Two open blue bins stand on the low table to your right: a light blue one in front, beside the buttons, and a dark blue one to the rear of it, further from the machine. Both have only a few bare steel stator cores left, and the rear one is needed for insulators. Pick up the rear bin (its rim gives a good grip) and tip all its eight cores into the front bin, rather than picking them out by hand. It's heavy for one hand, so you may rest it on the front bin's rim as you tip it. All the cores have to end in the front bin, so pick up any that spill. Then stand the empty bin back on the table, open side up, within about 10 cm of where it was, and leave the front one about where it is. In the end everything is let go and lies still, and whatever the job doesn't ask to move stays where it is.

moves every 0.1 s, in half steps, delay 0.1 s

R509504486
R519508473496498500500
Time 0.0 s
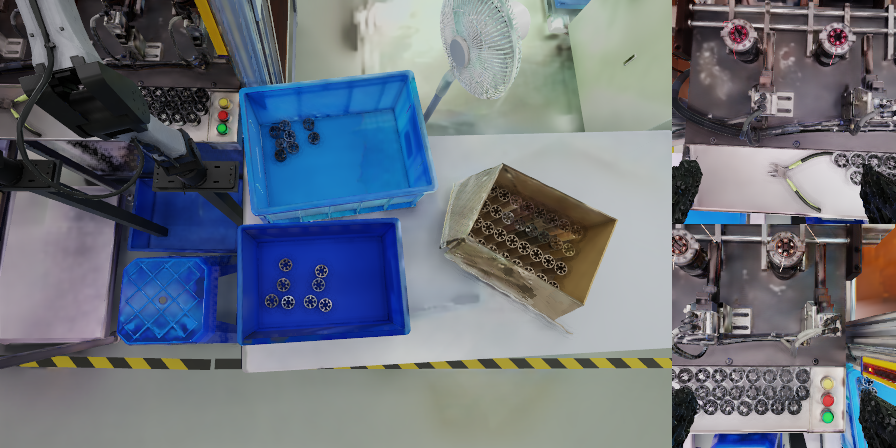C578 R404637393500590544600500500095 L295635395497587548600503501094

R543522432494498498500
R565526399492496498500
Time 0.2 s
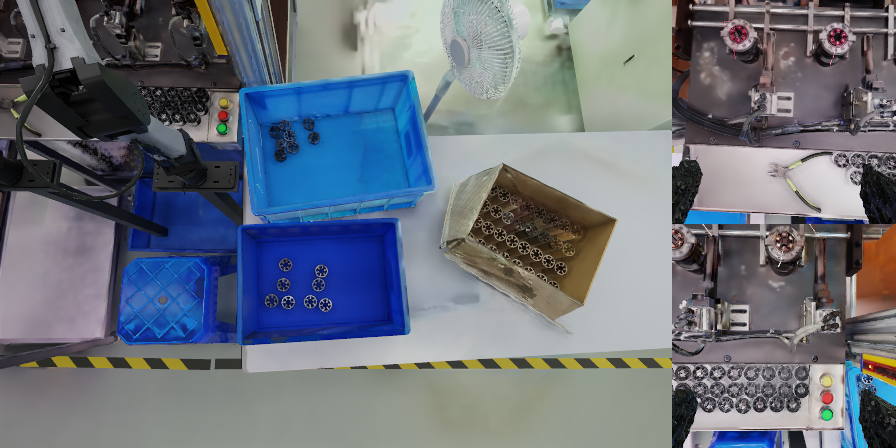C578 R407640391500591542600500500095 L295635395497587548600503501094

R578542368490496498500
R579552356486496499500
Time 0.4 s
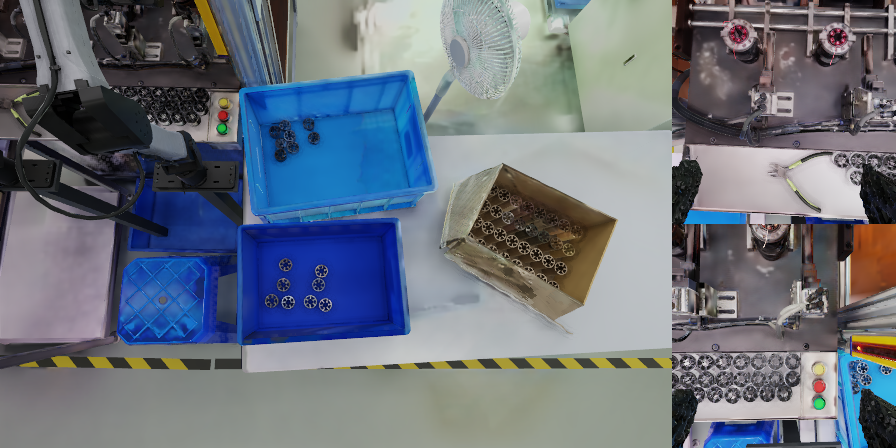C578 R414642382501591542600500497095 L295635395497587548600503501094

R588570366478502493500
R597576381471508489500
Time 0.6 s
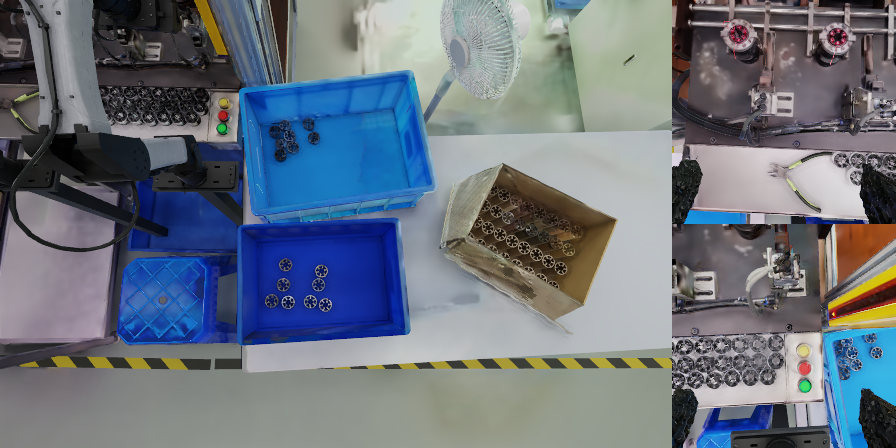C578 R423646371505592540600498492095 L295635395497587548600503501094

R614568401467518489500
R624558412467526489500
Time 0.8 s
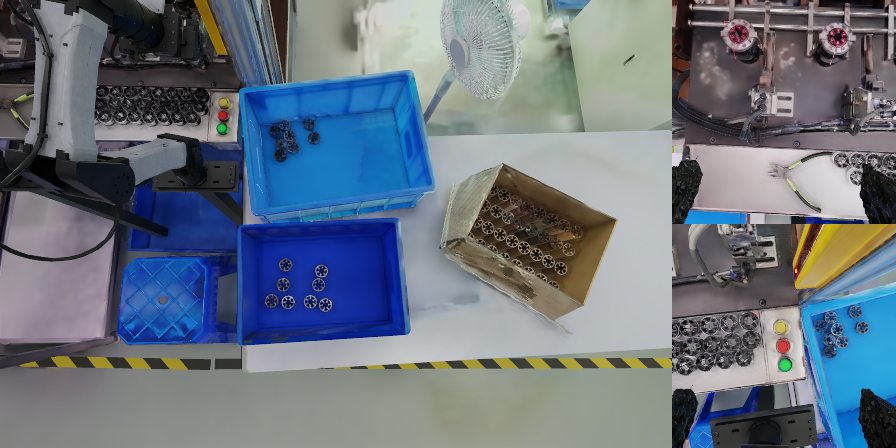C578 R434652363512594532598494482095 L295635395497587548600503501094

R624544410474530493500
R620536406478534495500
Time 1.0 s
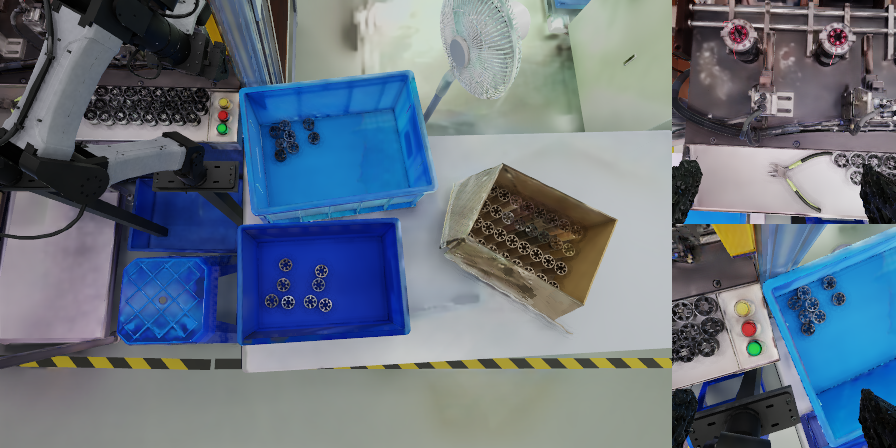C578 R445655355519595523594490468095 L295635395497587548600503501094

R622526404484536497500
R624520408488536497500
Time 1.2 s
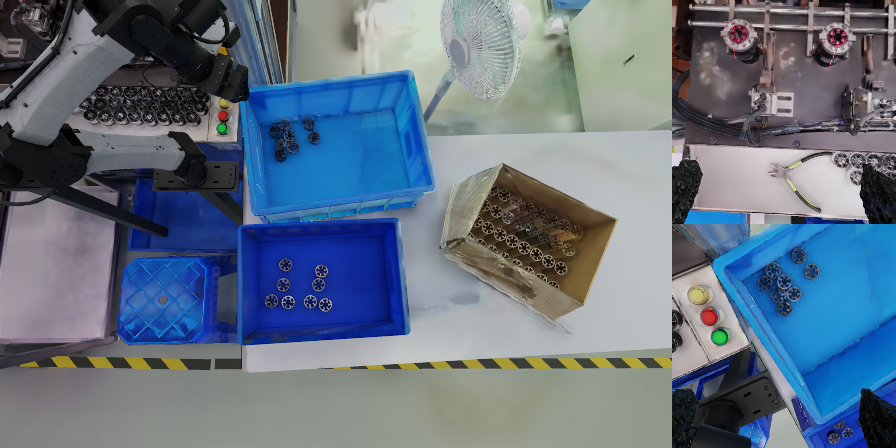C578 R456657346522596515588487453095 L295635395497587548600503501094

R624520406490534496500
R624518404494532494500
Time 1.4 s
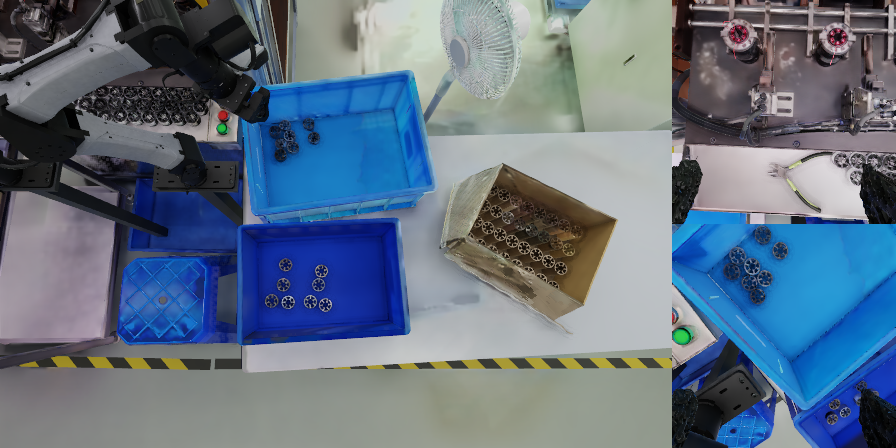C578 R465660337522597507580486442095 L295635395497587548600503501094

R619518394494532494500
R613514385496532492500
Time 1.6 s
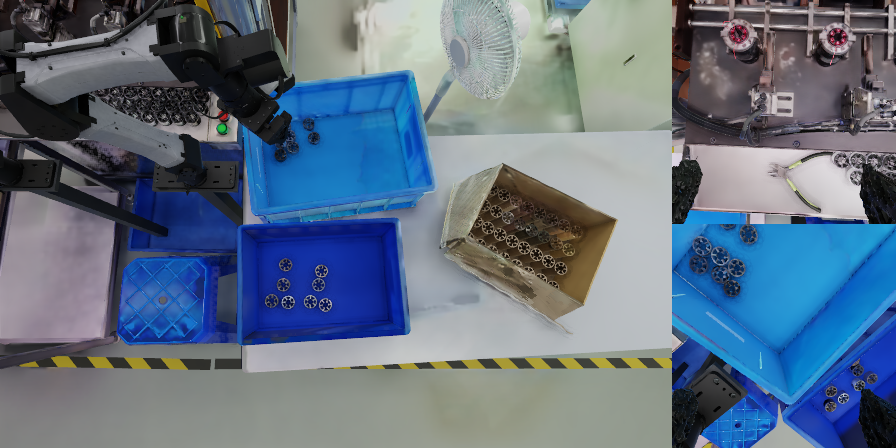C578 R474664327520598502573486433095 L295635395497587548600503501094

R596520373496534498500
R580526362498536502500
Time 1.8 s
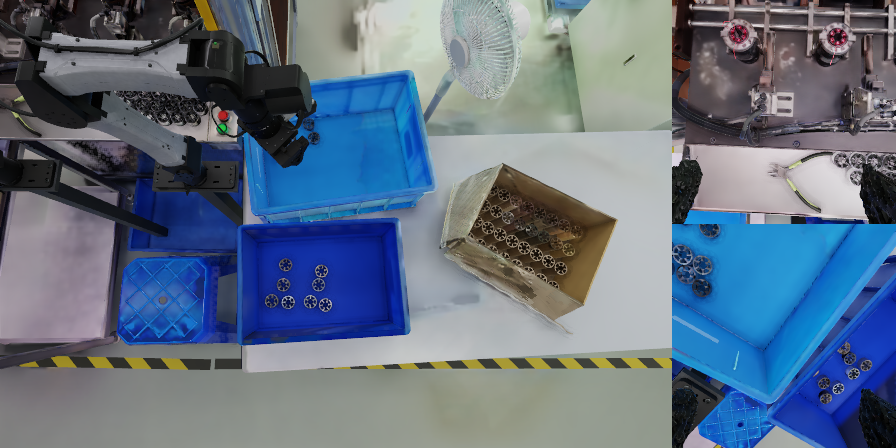C578 R482666317520598499564486425095 L295635395497587548600503501094

R555532353502536508500
R537534350507538512500
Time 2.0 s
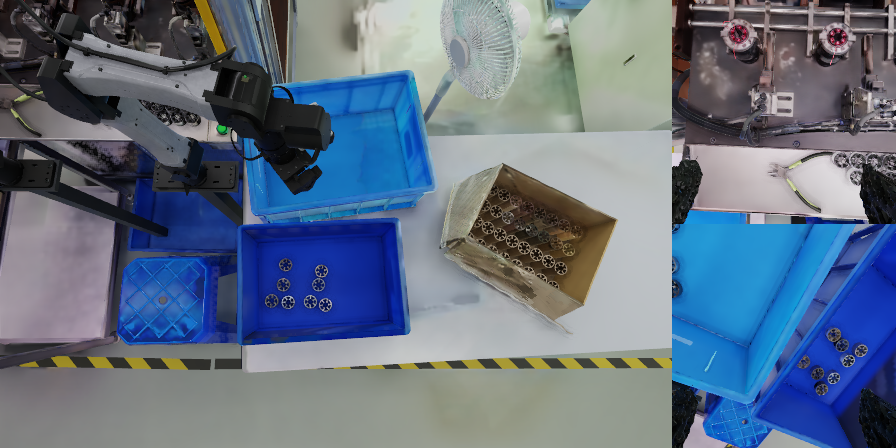C578 R487670304516599496554488417095 L295635395497587548600503501094

R529530349510536508500
R529526349514534503500
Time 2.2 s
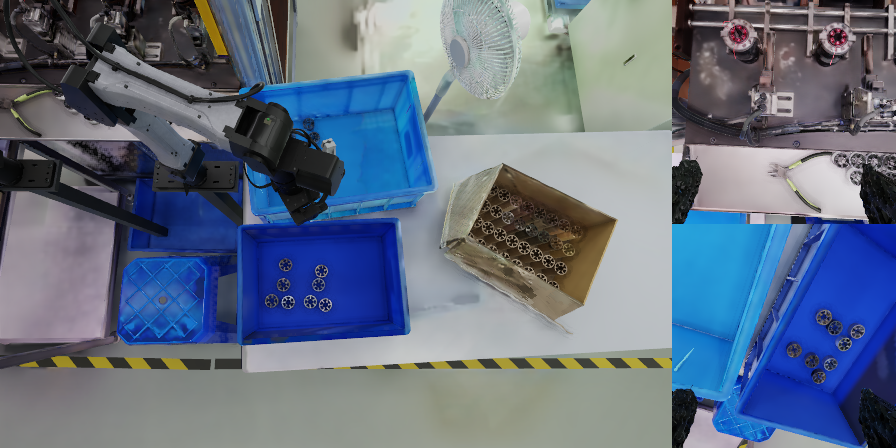C578 R489674290511599496544492410095 L295635395497587548600503501094

R527520349518532497500
R527520351522532493500
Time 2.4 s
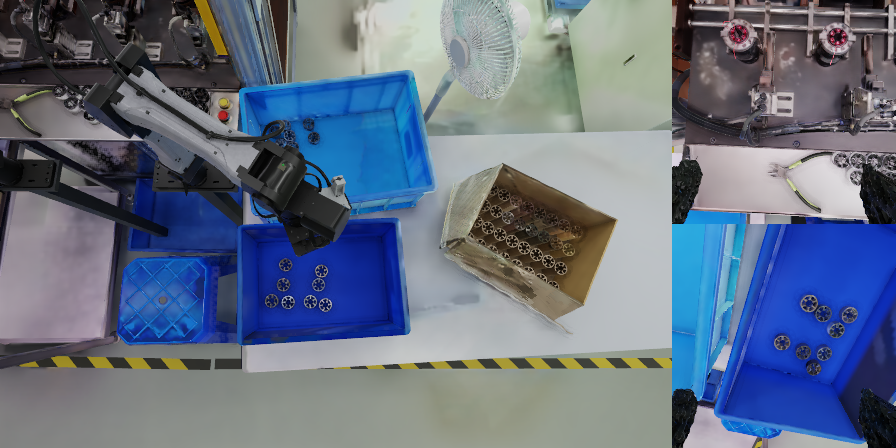C578 R491677276510599498533494406095 L295635395497587548600503501094

R519522353524530489500
R513528357527528485500
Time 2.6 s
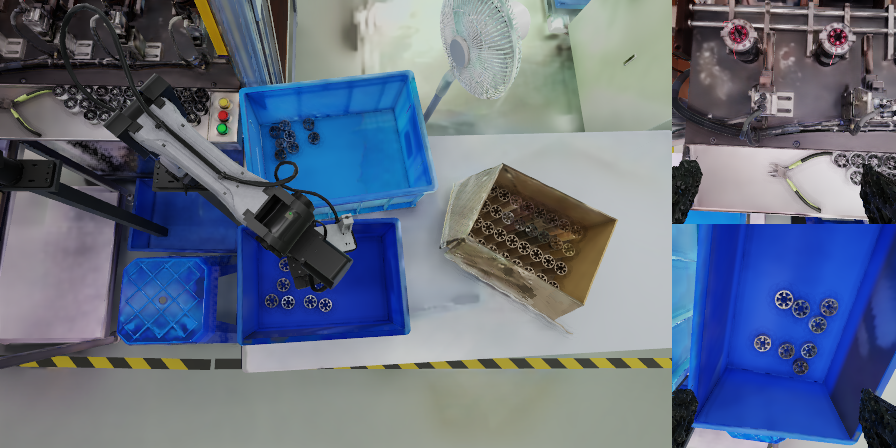C578 R493679261513599500522497403095 L295635395497587548600503501094

R503530382527524485500
R494532406529522487500
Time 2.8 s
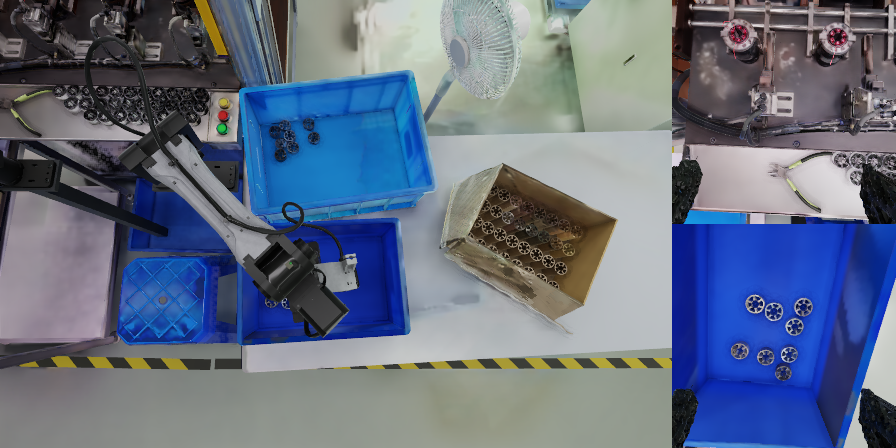C578 R494681247518598501513499401095 L295635395497587548600503501094

R492524450528514493500
R493518476526508495500
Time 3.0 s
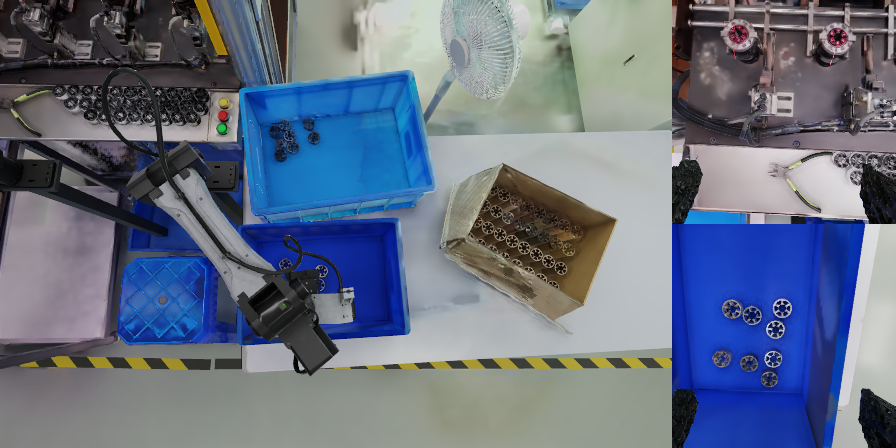C578 R493684238522598503507502400095 L295635395497587548600503501094

R494508506522502497500
R495504520518498499500
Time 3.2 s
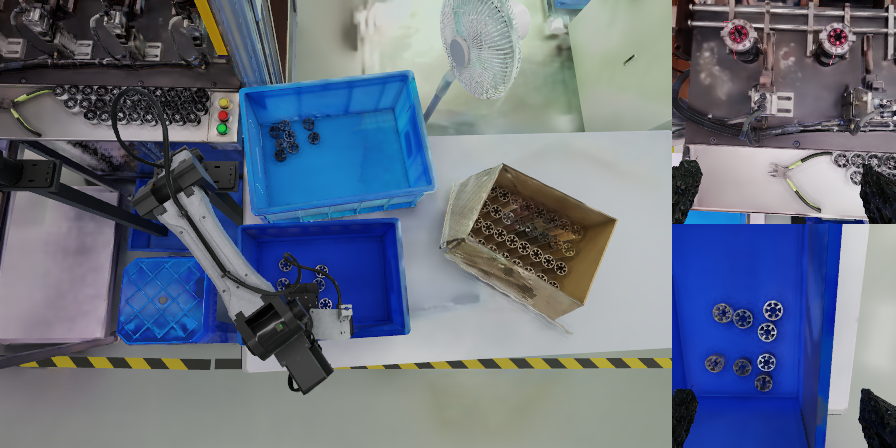C578 R493685236523597505505504400095 L295635395497587548600503501094

R493502526516498501500
R493502522514498501500
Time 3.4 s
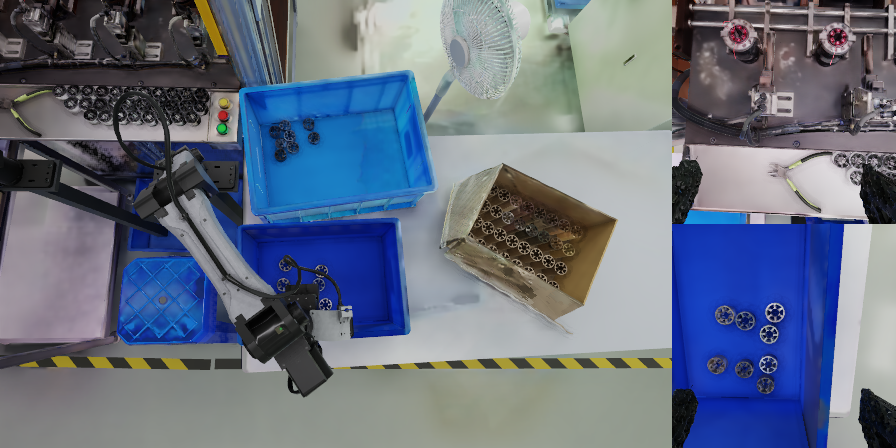C578 R493685237524597506506505400095 L295635395497587548600503501094

R493502522514498501500
R493502520514498501500
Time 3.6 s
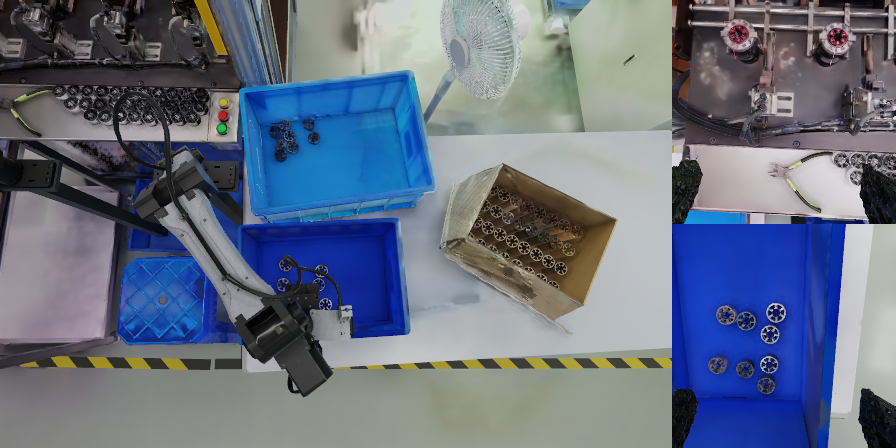C578 R493685237524597507506506400095 L295635395497587548600503501094

R493502518512500501500
R493504512508500502500
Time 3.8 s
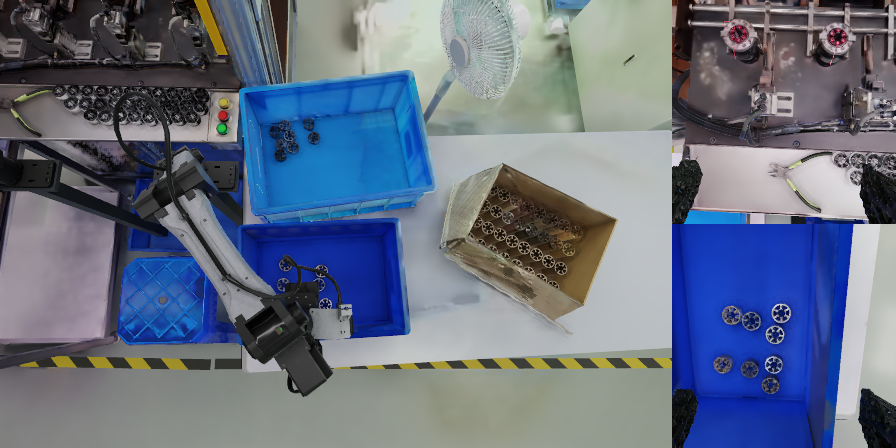C578 R493685238524597510506509401095 L295635395497587548600503501094

R494504508
R496504504
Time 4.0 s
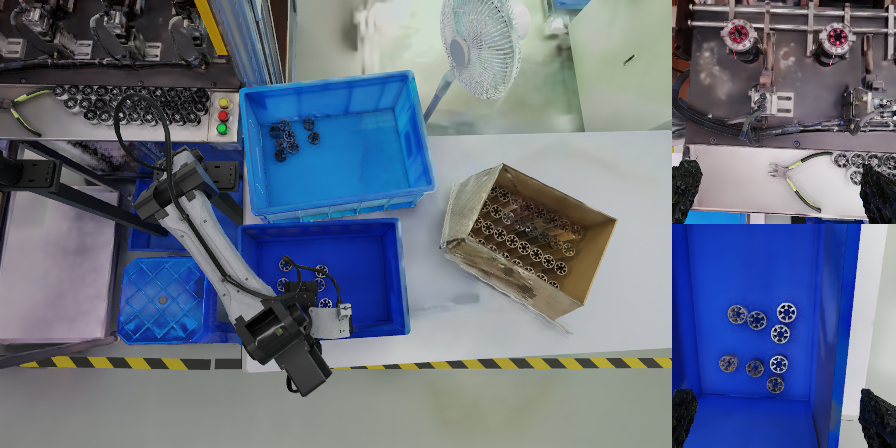C578 R493685239523596512506510401095 L295635395497587548600503501094

R498504502
hold
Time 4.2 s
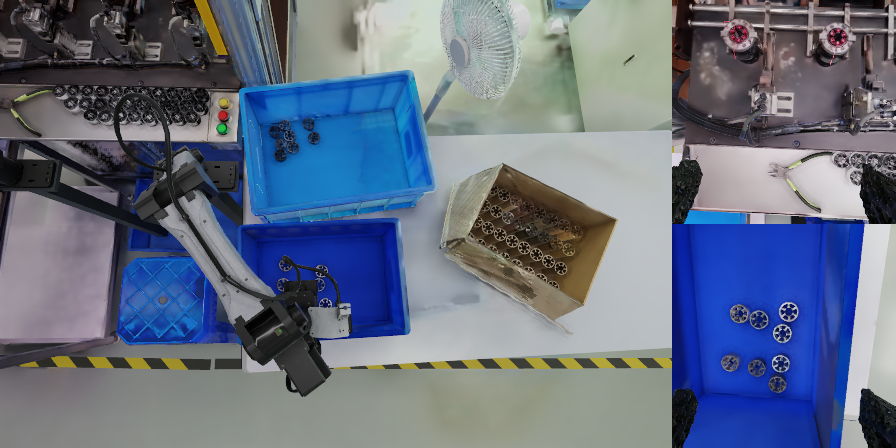C578 R493685239523596512506511401095 L295635395497587548600503501094

hold
hold
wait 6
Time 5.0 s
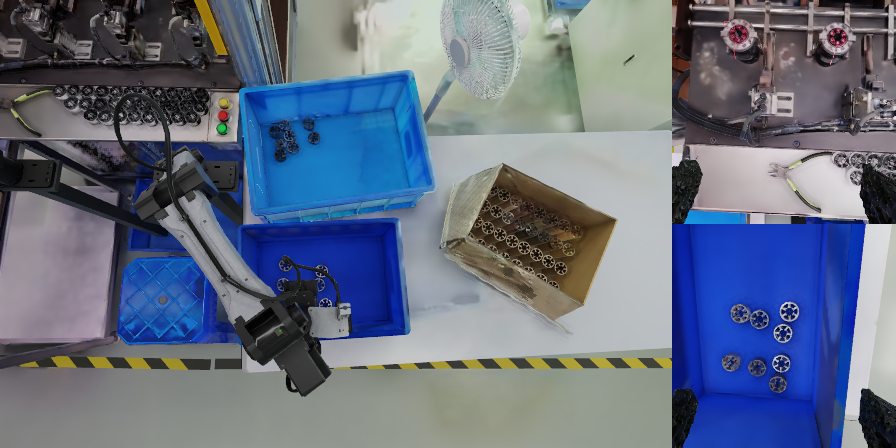C578 R492685240523596512506511401095 L295635395497587548600503501094

hold
hold
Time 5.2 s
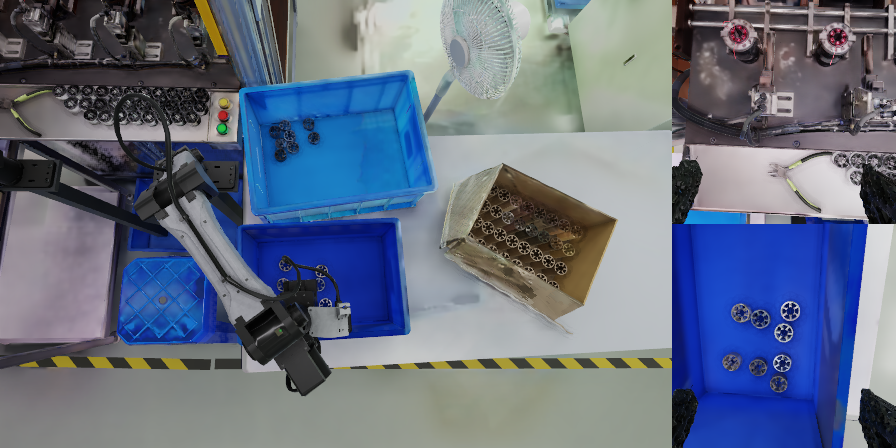C578 R492685240523596513506512401095 L295635395497587548600503501094

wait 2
R507504488
R515510479
R532528458498502498500
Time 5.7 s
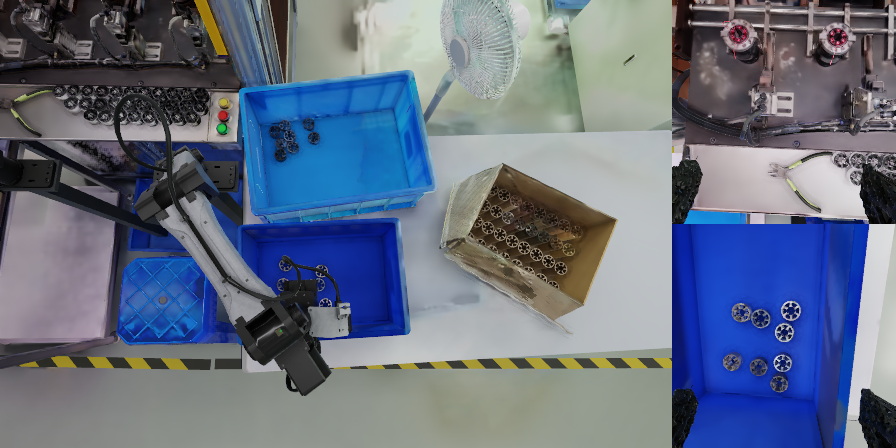C578 R493687239522597514506512401095 L295635395497587548600503501094

R547536438496502496500
R557554429494502494500
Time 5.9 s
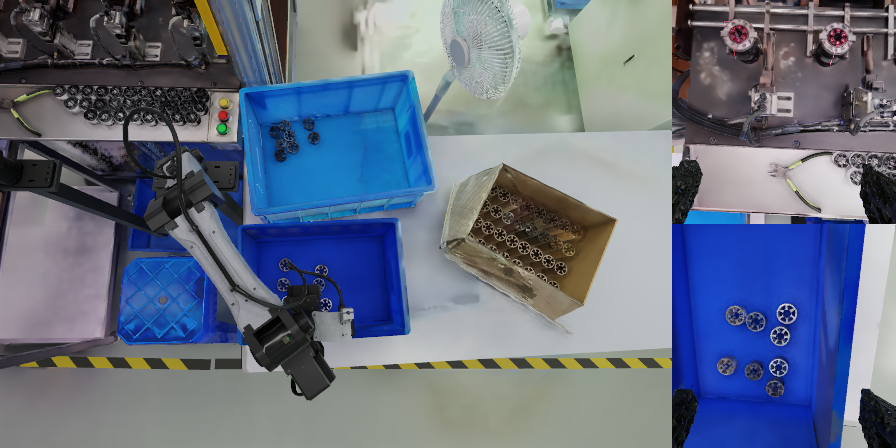C578 R496691235523596513506512401095 L295635395497587548600503501094

R559568429496502496500
R544586452
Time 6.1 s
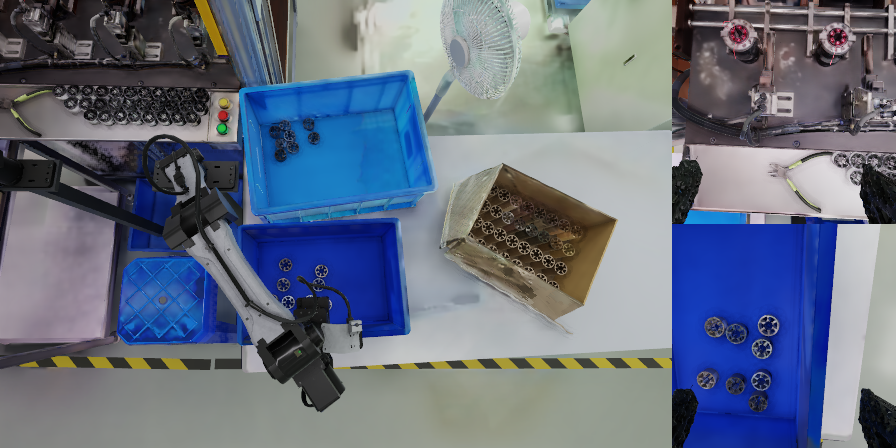C578 R500698229523596512506511401095 L295635395497587548600503501094

R535598468
R520594489498502500500
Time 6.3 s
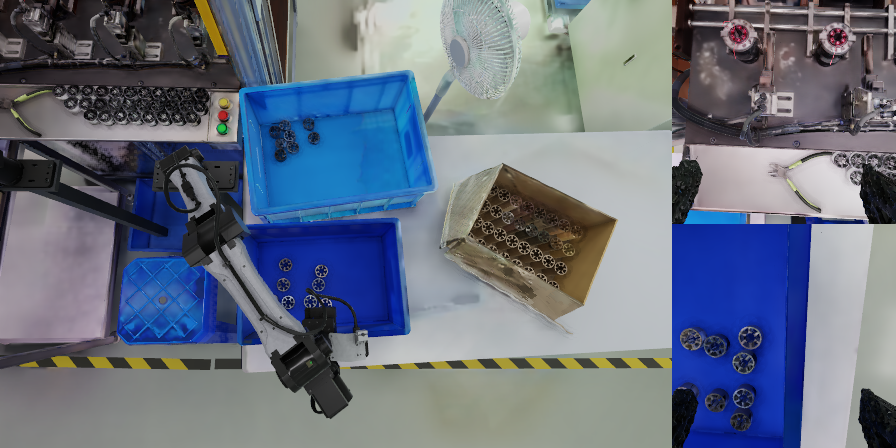C578 R502706226522597513506512401095 L295635395497587548600503501094

R521592487494502498500
R519580487492502500500
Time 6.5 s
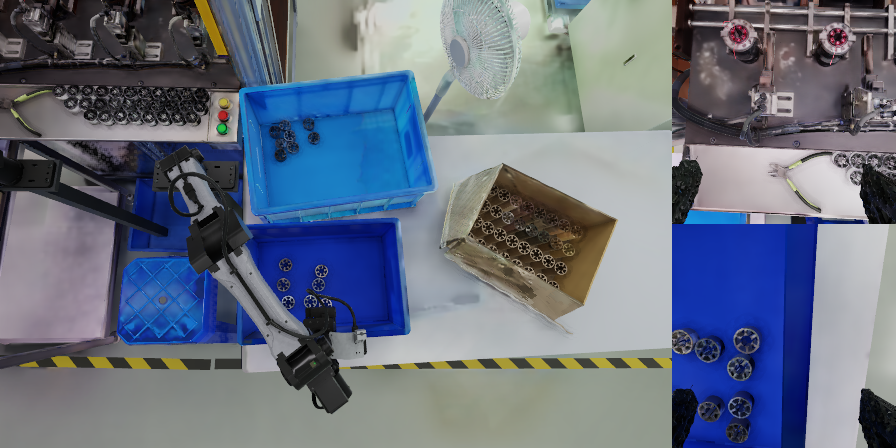C578 R502712226522597514506513401095 L295635395497587548600503501094

R519570485492502500500
R519548485490502500500
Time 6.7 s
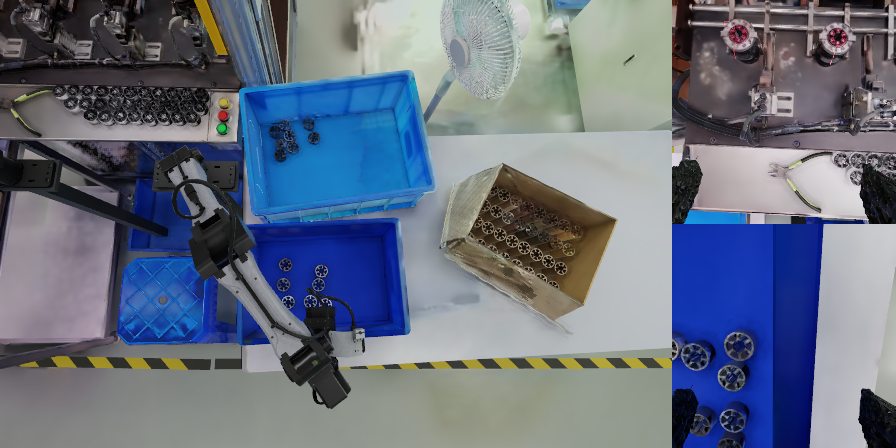C578 R502720226522597514506513401095 L295635395497587548600503501094

R518532489492502500500
R514520493492502500500
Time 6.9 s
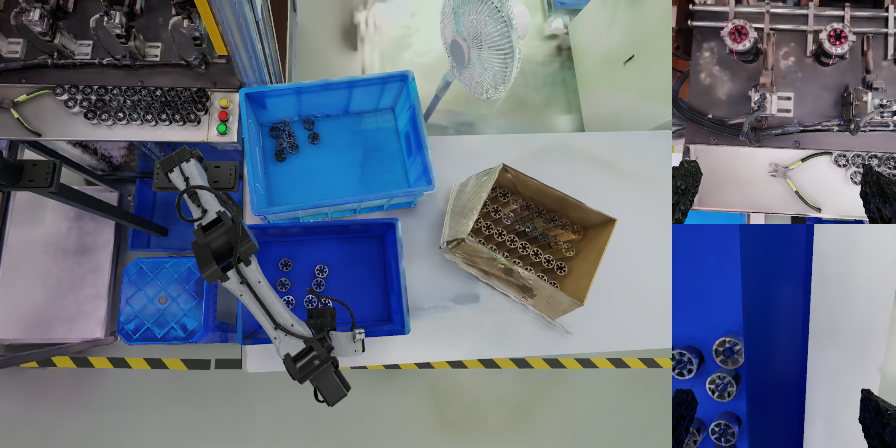C578 R502723225522597513506512401095 L295635395497587548600503501094

R512514495494502500500
R510512498
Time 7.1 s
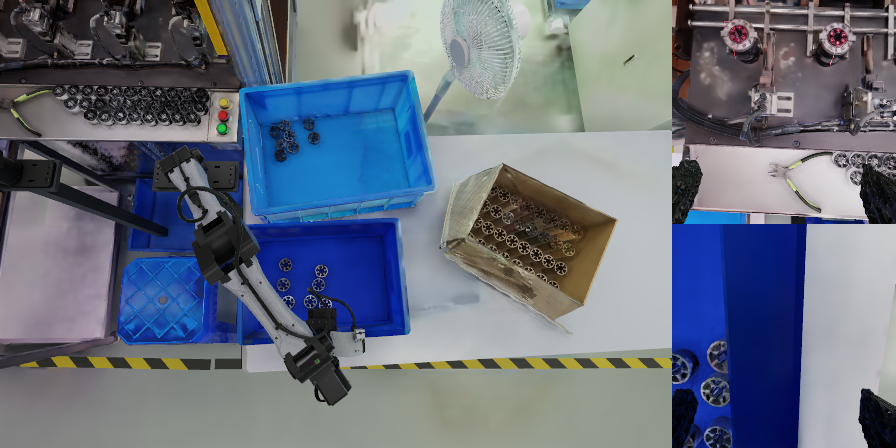C578 R503724225522597513506512401095 L295635395497587548600503501094

R512506495
R510504496496502502460
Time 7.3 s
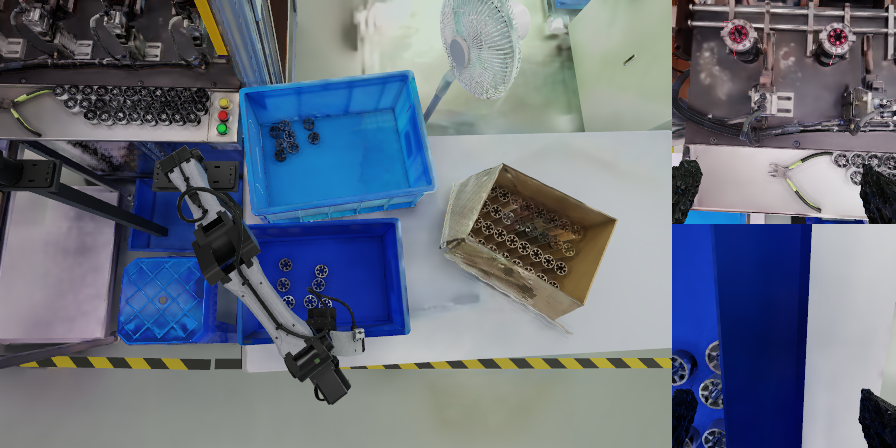C578 R503724225522597512506511401095 L295635395497587548600503501094

R510504498496502502460
R510504498496502502460
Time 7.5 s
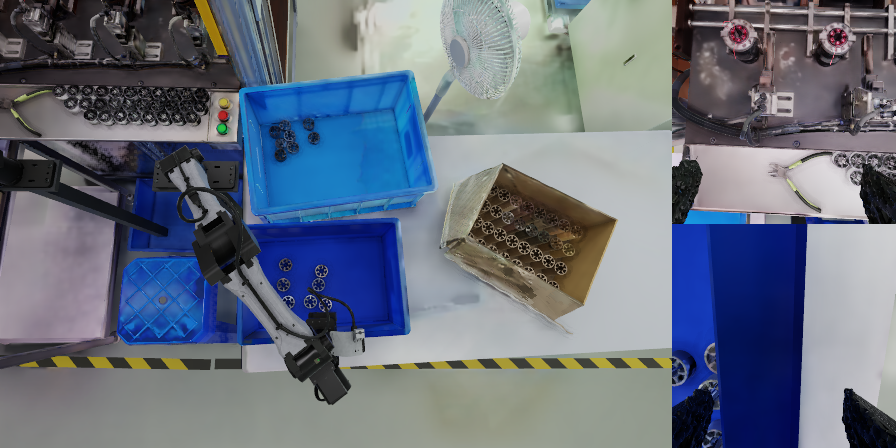C578 R503725225522597513506512401055 L295635395497587548600503501094

R510502498496502502460
R510500498496502502460
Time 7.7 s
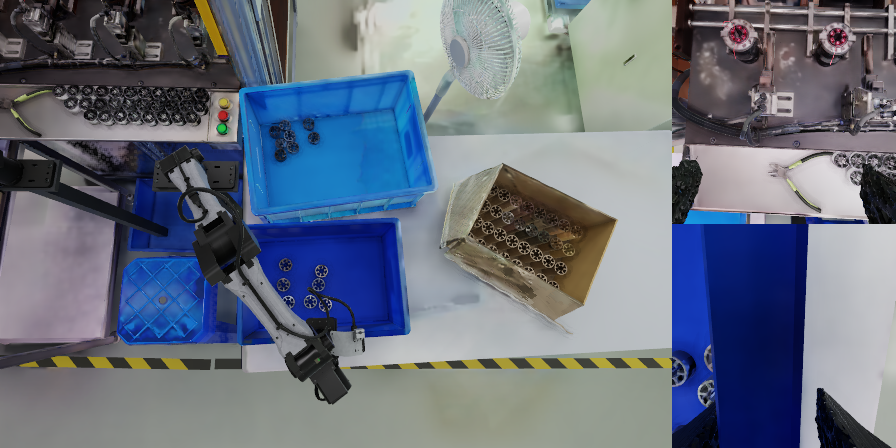C578 R503725224522597511505510401027 L295635395497587548600503501094

R508500500498500500474
R504508502500502500486
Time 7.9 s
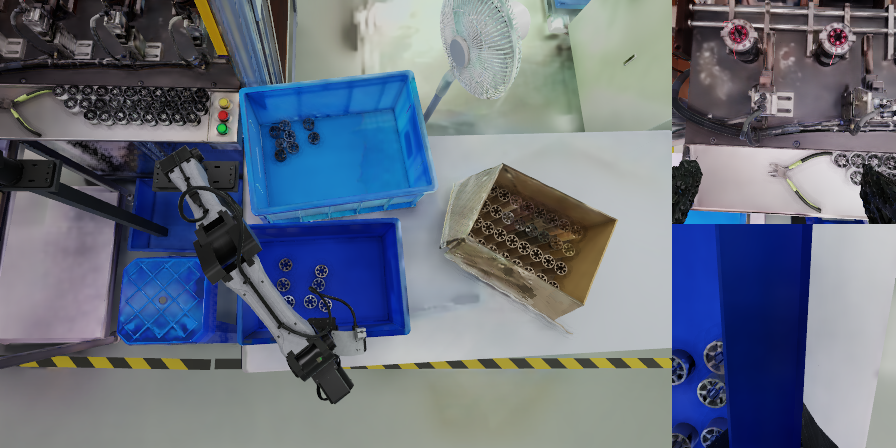C578 R503724225520597511507510401013 L295635395497587548600503501094

R506508498500504500488
R506508500500504500488
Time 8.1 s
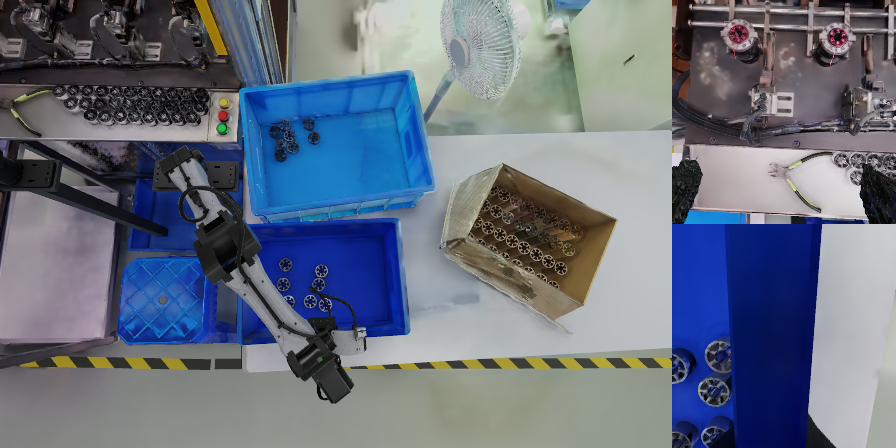C578 R503724225520597511507510401013 L295635395497587548600503501094

R504508498500504500488
R506498496
R506486494498504498490
R506450490494504498490
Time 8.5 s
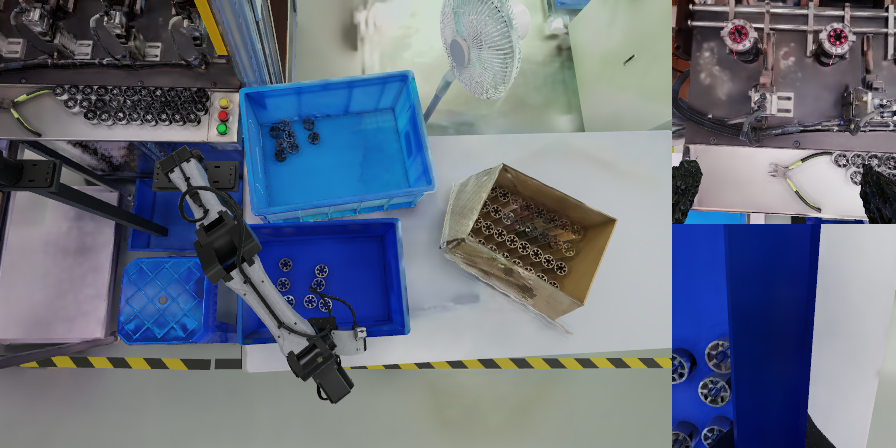C578 R503724225520597512506511401013 L295635395497587548600503501094

R505416484492504496490
R509366478484504493490
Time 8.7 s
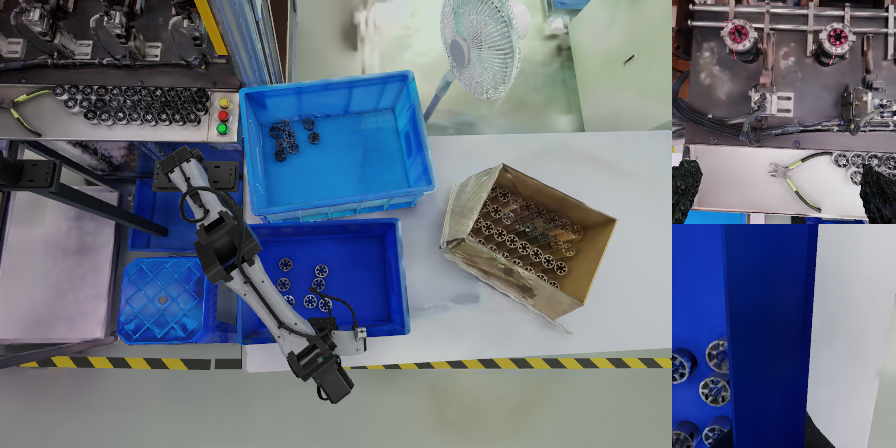C578 R503723226520597513505512401012 L295635395497587548600503501094

R511322471475500489490
R511278473467500483490
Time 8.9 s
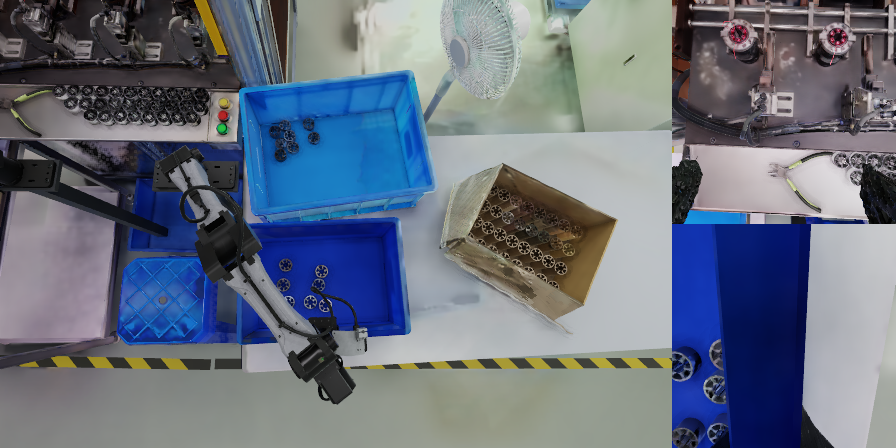C578 R503721225518598510505509401012 L295635395497587548600503501094

R509240480463500478490
R510206500457496472490
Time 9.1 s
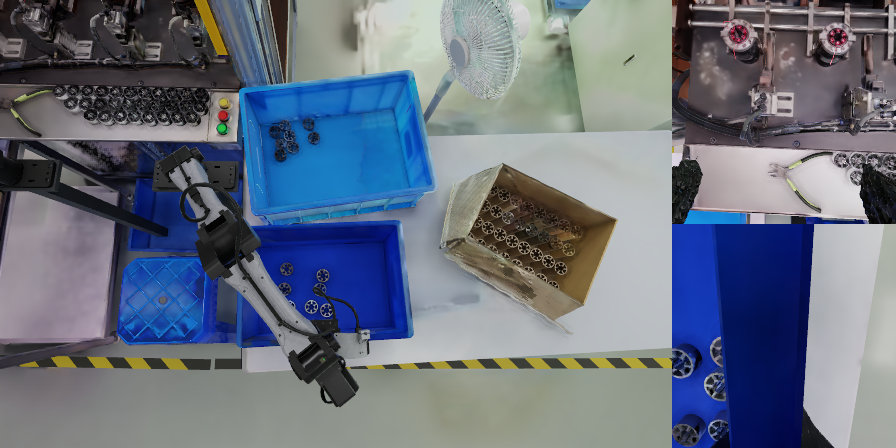C578 R503717222517598505505504400012 L295635395497587548600503501094

R513176515450492464490
R516166541446488456490
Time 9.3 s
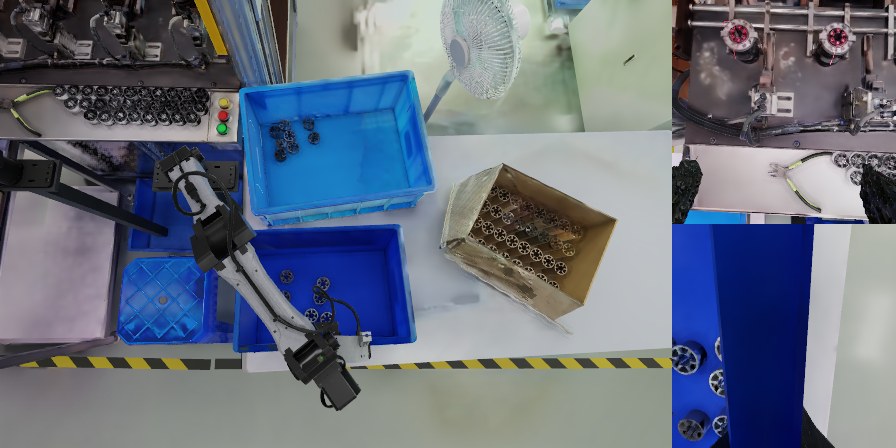C578 R503705220517598495506494400013 L295635395497587548600503501094

R519174557446482450490
R525194571445478444490
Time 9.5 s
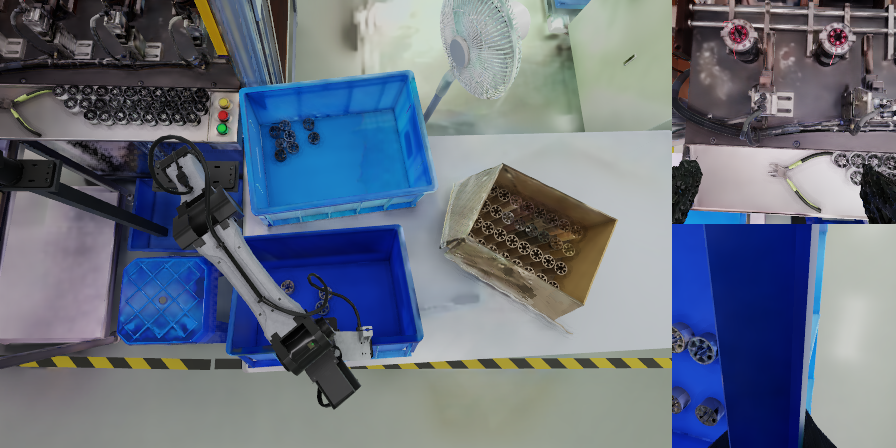C578 R503689223522596485508483402014 L295635395497587548600503501094

R528210579445476442490
R524232593449474444490
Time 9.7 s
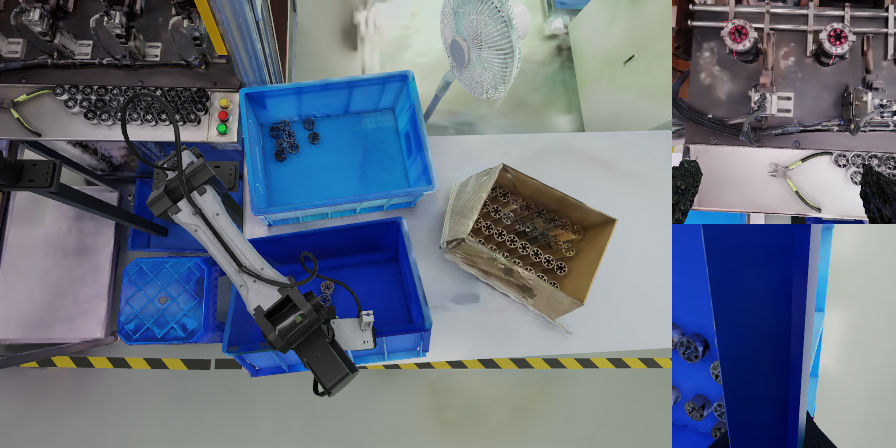C578 R504676227530593477511473404014 L295635395497587548600503501094

R525244599451472444490
R525264575453474444490
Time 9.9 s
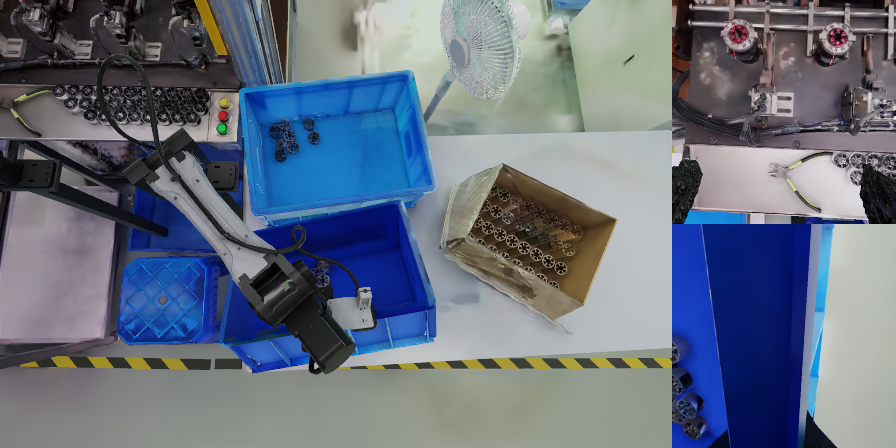C578 R504670237532592477516471406014 L295635395497587548600503501094

R526276549455480442490
R527298521459486444490
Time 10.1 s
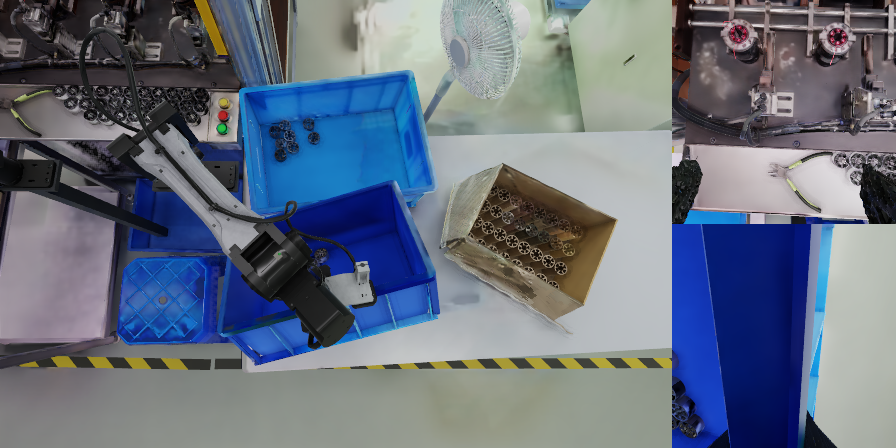C578 R504666242535591476519468407014 L295635395497587548600503501094

R528316505464490448490
R526326499466492450490
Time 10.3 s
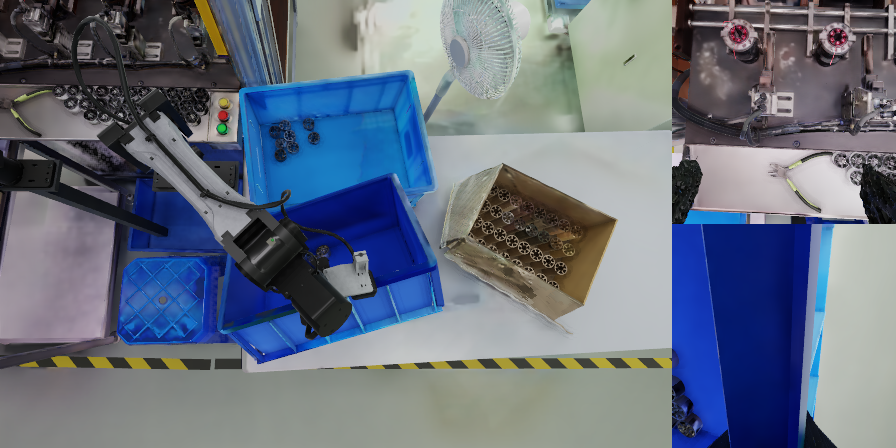C578 R504663243538589475520466408014 L295635395497587548600503501094

R522330499468492451490
R520332501468494453490
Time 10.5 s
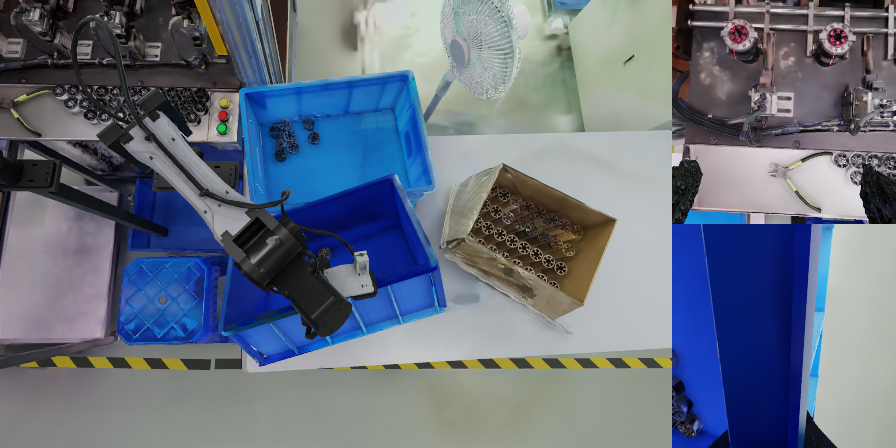C578 R505662243539589474520465409014 L295635395497587548600503501094

R520332503468494453490
R520334503470494453490
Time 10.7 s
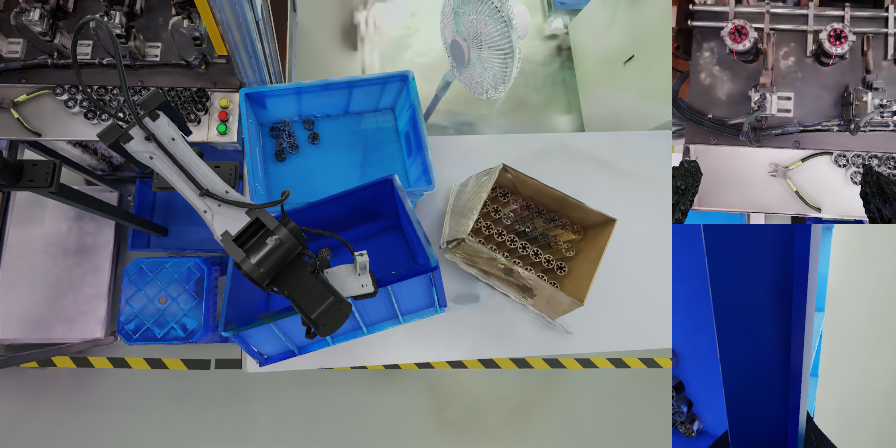C578 R505661243539588474520464409014 L295635395497587548600503501094

R518342503470494455490
R518360501474494461490
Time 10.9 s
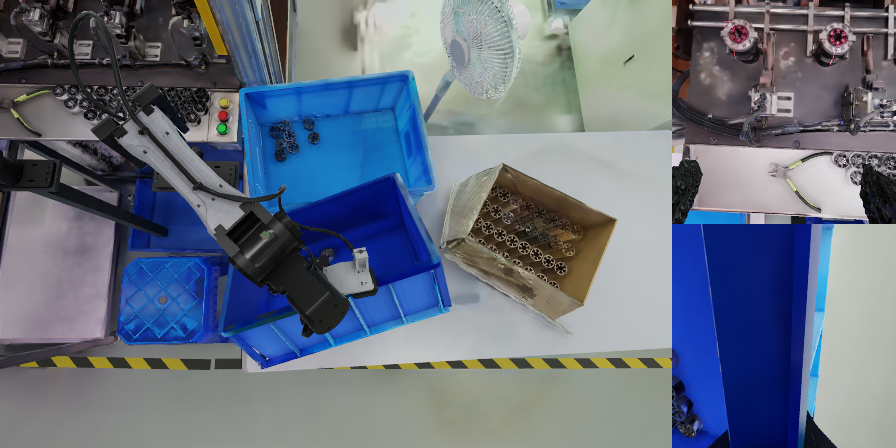C578 R506656243545585472519460410014 L295635395497587548600503501094

R516386497477496469490
R512416491481500477490
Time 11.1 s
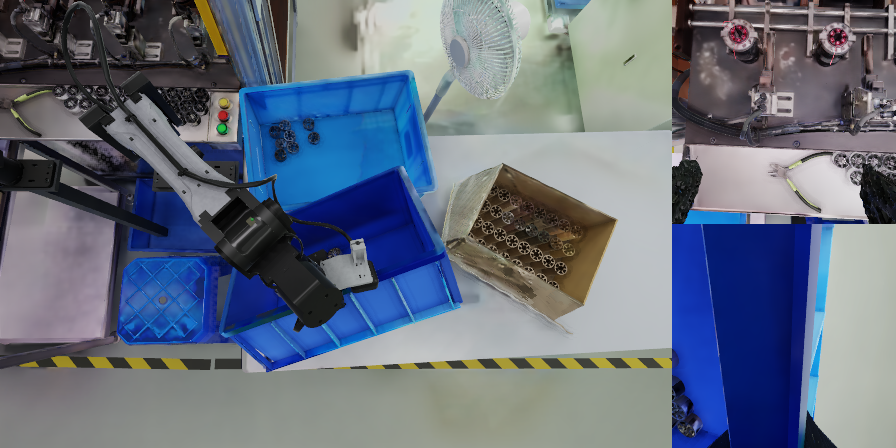C578 R507648245551581470518456412014 L295635395497587548600503501094

R507446488485502485490
R505470486490502490490
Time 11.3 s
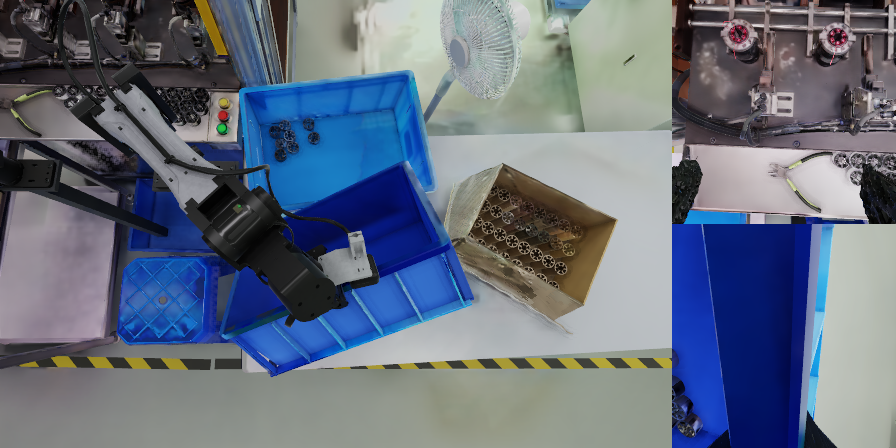C578 R507643245555577467516452414014 L295635395497587548600503501094

R505486486494502494490
R505492488496502496490
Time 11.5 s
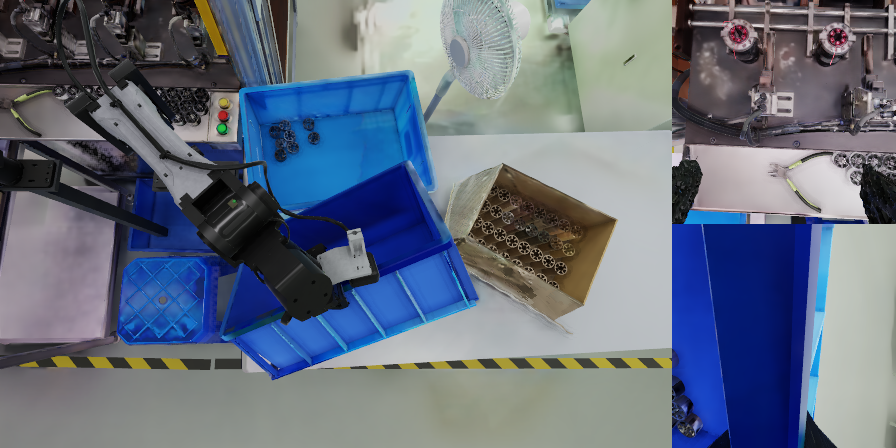C578 R507643244555576467516451414014 L295635395497587548600503501094

R506492490
R506492492
